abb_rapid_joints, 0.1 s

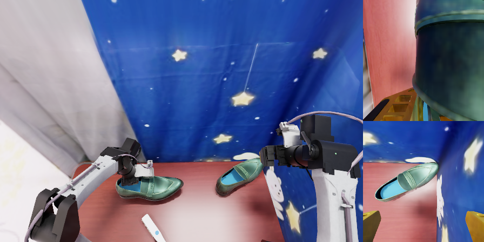R joints -12 76 99 -83 -5 -12, 275 -354 324, 49 -1 -87, 2 -100 3, 94. L joints -19 96 69 -56 1 62, 302 202 92, 10 -5 -99, -98 -15 -9, 6. Camera -42 -27 900, 64 1 -77, -1 -100 -3
T_ROB_R: MoveAbsJ [-11.9,76.4,98.7,-83.4,-4.7,-12.1], vmax, fine, tool0;
T_ROB_R: g_MoveTo 94.0;
T_ROB_L: MoveAbsJ [-19.4,96.3,68.8,-56.3,1.3,62.2], vmax, fine, tool0;
T_ROB_L: g_MoveTo 6.1;

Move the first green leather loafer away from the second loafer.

T_ROB_L: MoveAbsJ [-11.3,96.9,69.0,-56.1,4.0,72.8], vmax, fine, tool0;
T_ROB_L: g_MoveTo 0.0;
